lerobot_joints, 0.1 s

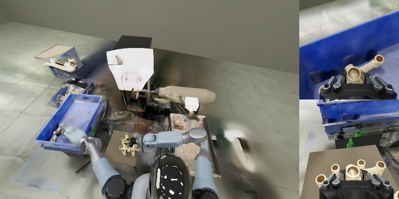R joints -153 -83 99 94 91 -19 13, 390 302 565, 15 73 -66, 98 -21 -1, 34. L joints 167 43 -2 -18 138 9 -13, 427 990 517, 17 82 -54, 91 -34 -23, 35. Camera -49 73 1656, 67 4 -74, 10 -99 3
{"right_j1.pos": -152.5, "right_j2.pos": -83.0, "right_j3.pos": 99.0, "right_j4.pos": 94.5, "right_j5.pos": 90.7, "right_j6.pos": -19.4, "right_j7.pos": 12.9, "right_grip.pos": 33, "left_j1.pos": 166.8, "left_j2.pos": 43.4, "left_j3.pos": -1.9, "left_j4.pos": -17.5, "left_j5.pos": 138.4, "left_j6.pos": 8.7, "left_j7.pos": -13.1, "left_grip.pos": 34}

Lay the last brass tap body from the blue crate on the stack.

{"right_j1.pos": -152.5, "right_j2.pos": -83.0, "right_j3.pos": 98.9, "right_j4.pos": 94.4, "right_j5.pos": 90.7, "right_j6.pos": -19.3, "right_j7.pos": 12.8, "right_grip.pos": 0, "left_j1.pos": 166.4, "left_j2.pos": 43.4, "left_j3.pos": -1.7, "left_j4.pos": -17.8, "left_j5.pos": 138.5, "left_j6.pos": 8.5, "left_j7.pos": -12.9, "left_grip.pos": 0}
